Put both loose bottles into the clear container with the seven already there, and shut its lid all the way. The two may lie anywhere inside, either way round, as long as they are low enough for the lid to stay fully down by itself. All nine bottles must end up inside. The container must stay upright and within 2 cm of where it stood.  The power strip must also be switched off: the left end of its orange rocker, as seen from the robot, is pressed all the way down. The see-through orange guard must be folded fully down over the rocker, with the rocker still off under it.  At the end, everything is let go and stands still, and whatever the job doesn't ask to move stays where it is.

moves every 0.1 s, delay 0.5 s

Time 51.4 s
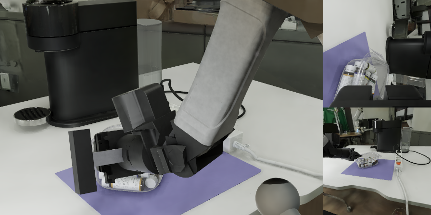C522 R490584416454540579488409539000

R505508495497499498500
R504507495497499499500
R504507496497500499500
R504507496497500499500
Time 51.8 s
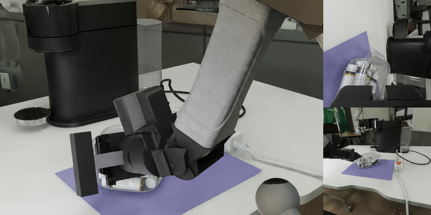C522 R490585416454540579487409539000

R503482496497501501500
R502457497496502502500
R505443496495504507514
R503429498499506515510
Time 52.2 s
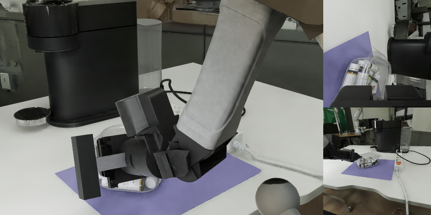C522 R490586416453540578486409539000

R506428497499509523530
R512438493496511525517
R518451489492512526532
R520457486491512526519
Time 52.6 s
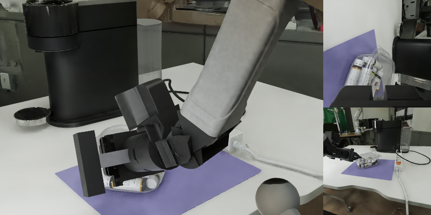C522 R493584413456549575481413546001

R519456486491513527531
R518454486491513528519
R510461492495509522510
R502471497499506516500
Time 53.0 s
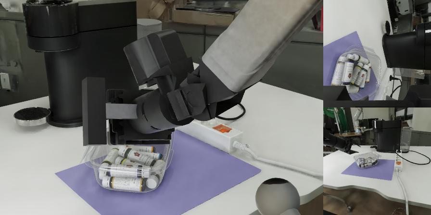C522 R497569410455547576498415552039

R497482500501503509500
R497487500501502506500
R497486501502501505500
R497485501502501504500
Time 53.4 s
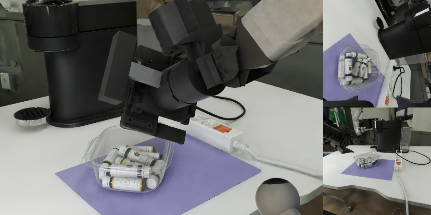C522 R505560405455548576521423561076

R498486501503500504500
R498486501503500503500
R498488501502500502500
R498494501
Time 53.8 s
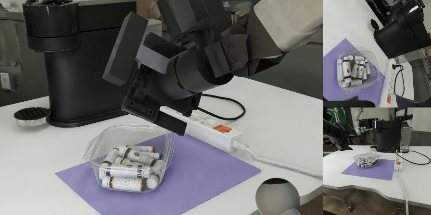C522 R506558405455546576529427561074

R498496501
R498497501
R498497501
R498497501
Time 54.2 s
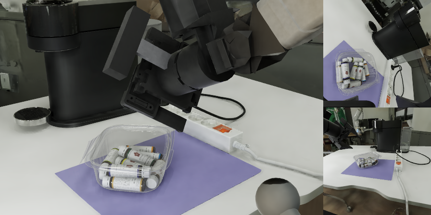C522 R506556405454544577531427561074

R498497502
R499497502
R498497502
R498498501
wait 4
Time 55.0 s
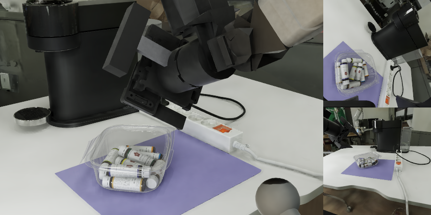C522 R505555405454543577532427560074

hold
hold
hold
hold
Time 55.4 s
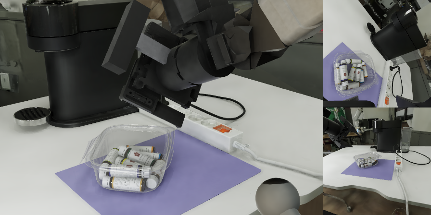C522 R505554405453543577532427560074

hold
hold
hold
hold
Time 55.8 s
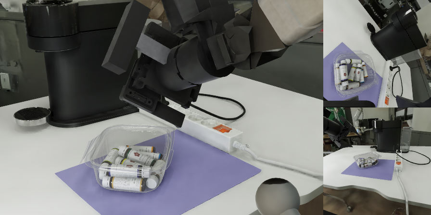C522 R505554405453543577532427560074

hold
hold
